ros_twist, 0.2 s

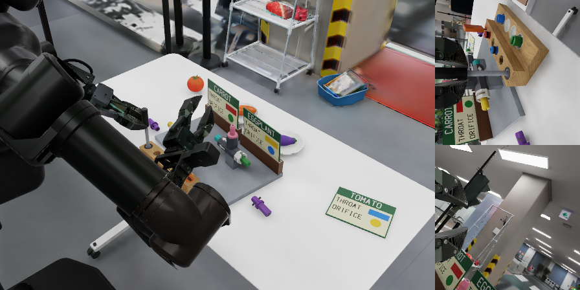R 435 -105 256, 87 42 24, 42 -41 -81, 35. L 359 69 135, 58 -60 -55, 72 70 0, 18. Camera -183 -805 890, 53 56 -64, 73 -69 1

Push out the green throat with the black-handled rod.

right_twist: {linear: {x: 0.000, y: 0.000, z: 0.000}, angular: {x: 0.00, y: 0.00, z: 0.00}}
right_gripper: {position: 0.036}
left_twist: {linear: {x: 0.003, y: -0.001, z: -0.023}, angular: {x: 0.00, y: 0.00, z: 0.00}}
left_gripper: {position: 0.000}
